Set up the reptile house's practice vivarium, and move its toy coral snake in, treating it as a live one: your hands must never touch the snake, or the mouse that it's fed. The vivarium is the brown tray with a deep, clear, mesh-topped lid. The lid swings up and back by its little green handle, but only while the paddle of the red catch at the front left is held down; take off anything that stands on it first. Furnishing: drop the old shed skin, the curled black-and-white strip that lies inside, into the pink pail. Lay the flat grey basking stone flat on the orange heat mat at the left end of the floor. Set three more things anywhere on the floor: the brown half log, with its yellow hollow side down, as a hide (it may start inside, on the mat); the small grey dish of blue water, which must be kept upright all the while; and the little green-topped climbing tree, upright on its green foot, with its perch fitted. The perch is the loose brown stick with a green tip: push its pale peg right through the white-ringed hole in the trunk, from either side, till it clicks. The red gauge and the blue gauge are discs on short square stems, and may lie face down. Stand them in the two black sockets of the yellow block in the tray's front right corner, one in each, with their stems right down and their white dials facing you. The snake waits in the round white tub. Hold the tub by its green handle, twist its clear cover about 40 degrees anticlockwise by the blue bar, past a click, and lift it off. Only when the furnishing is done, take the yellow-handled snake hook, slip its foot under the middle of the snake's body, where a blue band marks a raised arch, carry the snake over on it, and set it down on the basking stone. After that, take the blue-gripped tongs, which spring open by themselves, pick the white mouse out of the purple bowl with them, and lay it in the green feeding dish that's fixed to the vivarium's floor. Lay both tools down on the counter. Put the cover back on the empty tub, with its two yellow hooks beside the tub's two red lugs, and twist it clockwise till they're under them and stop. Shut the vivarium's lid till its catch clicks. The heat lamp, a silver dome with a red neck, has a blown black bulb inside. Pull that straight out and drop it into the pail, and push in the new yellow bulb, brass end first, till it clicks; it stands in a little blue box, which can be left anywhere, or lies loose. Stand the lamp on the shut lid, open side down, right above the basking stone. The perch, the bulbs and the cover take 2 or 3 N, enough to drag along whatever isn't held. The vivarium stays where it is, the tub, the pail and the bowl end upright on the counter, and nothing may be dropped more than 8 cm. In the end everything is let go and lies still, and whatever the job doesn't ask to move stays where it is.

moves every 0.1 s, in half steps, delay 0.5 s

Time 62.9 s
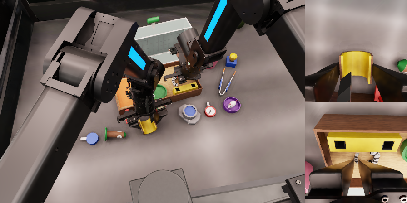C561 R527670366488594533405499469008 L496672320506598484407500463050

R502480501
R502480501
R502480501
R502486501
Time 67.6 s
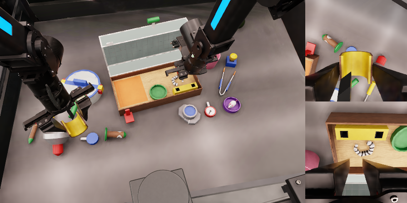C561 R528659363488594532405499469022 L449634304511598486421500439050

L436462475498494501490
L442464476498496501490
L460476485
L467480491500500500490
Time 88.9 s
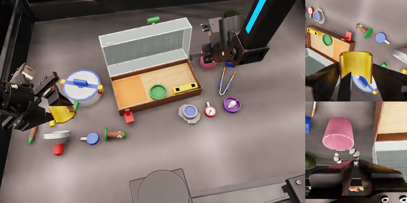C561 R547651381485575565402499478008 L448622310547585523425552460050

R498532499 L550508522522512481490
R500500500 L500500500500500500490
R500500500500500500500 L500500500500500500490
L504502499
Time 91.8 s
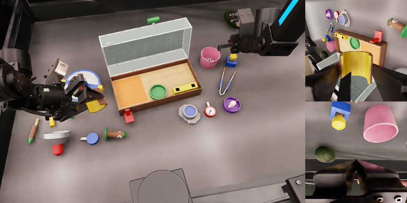C561 R570647390484571569402499478000 L464626318565569533432571484050

R496496499
R496496499
hold
hold
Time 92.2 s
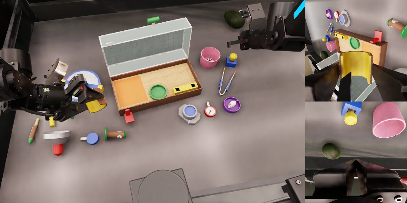C561 R574644389483571568403499477000 L464626318565569533432571484050

hold
hold
R500500500494524523540 L522504510514506495490
R500500500487548548540 L544508522525514490490
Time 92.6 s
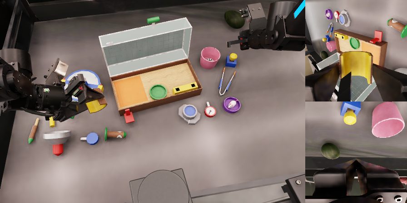C561 R574643389483571568403499477000 L464626318565569533432571484050

R500500500483564564540 L558508530532518488490
R502500501482570568534 L559504534535520487490
R503500503483572570521 L556504538537518487490
R503500503483572570509 L557504536537518485490
R482494481482544553500 L551502532533516486490
R461490461481516538500 L548500531530516487490
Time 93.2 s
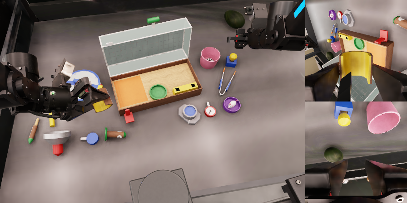C561 R573643389482571568402481494036 L469628320569563535434575494050

R455488459485500527500 L536498526523512490490
R452488456486494523500 L537500522523512490490
R449490449484494523500 L541502525525512490490
R454490455484494521500 L539502523523512490490
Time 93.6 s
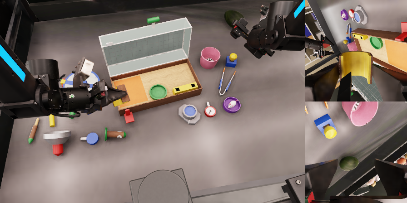C561 R573643388481571568423447535063 L480630325578549538441579518050

R452490456486494521500 L537500522523512490490
R451488452484494523500 L539502523523514490490
R454490455486494521500 L538502519521512491490
R452488456486494523500 L538502519522512489490
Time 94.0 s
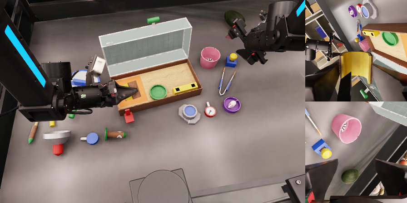C561 R564641380469573560434437542063 L487632329585538538449579535050

R449486451483494524500 L540502521524514488490
R454486457484494521500 L538502519521512491490
R452488454484492521500 L522498510514506495490
R451488452484492523500 L507496504505502497490
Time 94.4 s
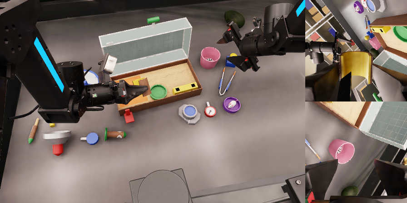C561 R554638371455573551442433545063 L494633333590527535457575550050

R452490454484494521500 L501498502
R452488454486494521500
R450484454486494523500
R453484458486494521500
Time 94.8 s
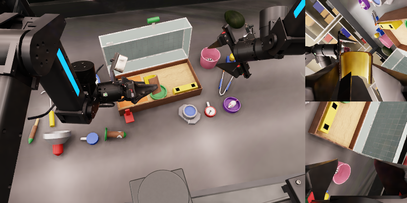C561 R545636363443570542449429549063 L501634336593518531466570563050

R453484458486494523500
R450484454486492523500
R454486457486494521500
R456490457486494521500
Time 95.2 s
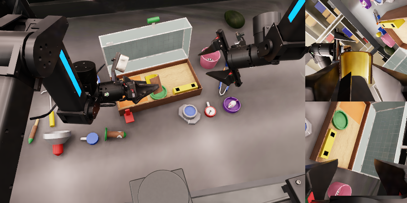C561 R537634355433566534455428553063 L502634336594517530467569564050

R458492462487494519500
R462492465487494517500
R468492471488496513500
R474500483491498510500
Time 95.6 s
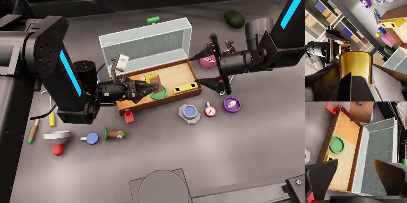C561 R526630345421557523464427558063 L502634337594516530467570564050

R477508492495500505500
R480510499
R483508502
R487508503500502500500
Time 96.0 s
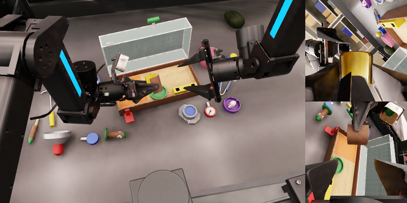C561 R518628338414549515470427562063 L502634337594516530467570564050

R489510501
R487510501498502499500
R487510501
R495508503
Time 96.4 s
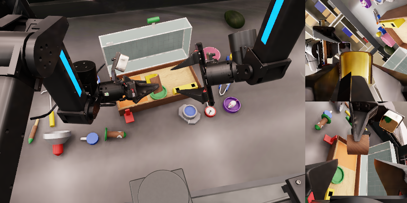C561 R514628336412546512472428564063 L502634337594516531467570564050

R501506504
R503506503
R503506503
R503506503
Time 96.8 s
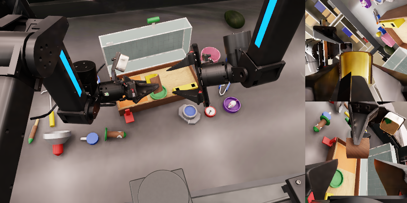C561 R511629336411545512472428564063 L502634337594516531467570564050

R503506503
R503504503
hold
hold
hold
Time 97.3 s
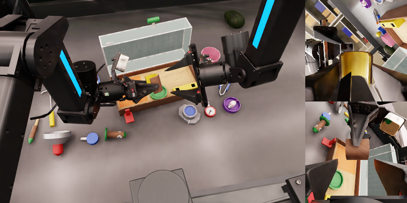C561 R510630336411545512472428564063 L502634337594516531467570564050

hold
R485506502503502497500
R474512505504504493500
R475510502503504495500
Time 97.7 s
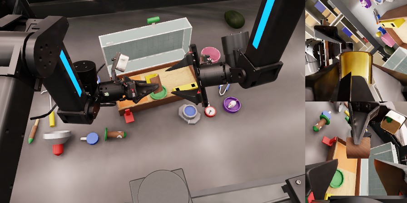C561 R511630336412546513472429564063 L502634337594516531467570564050

R481508503
R482508506
R485506502
R487506501
R487506501
R487506501
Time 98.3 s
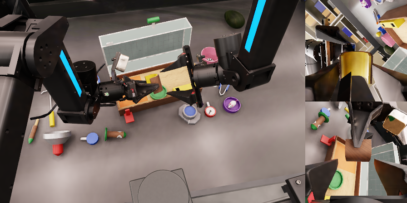C561 R507632337414548515471428564063 L502634337594516531467570564050

R485506502
R485508502
R485506500
R492504500
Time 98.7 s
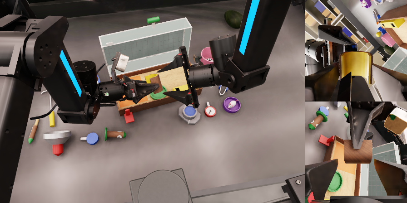C561 R505633337414548516472428564063 L502634337594516531467570564050

hold
R498500499501500498460
R498500499501500498460
R499500498500500500460
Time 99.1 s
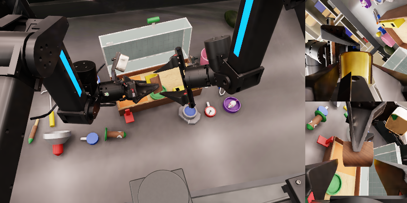C561 R502635338414548516472428564063 L502634337594516531467570564050

R499502496500500500460
R499500496500500500460
R499500498500498500460
hold
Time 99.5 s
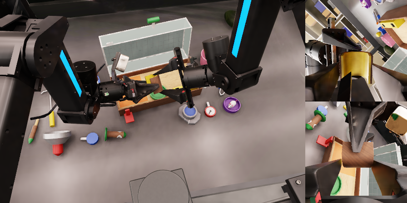C561 R502635338414548516472428564048 L502634337594516530467570564050

hold
hold
hold
hold
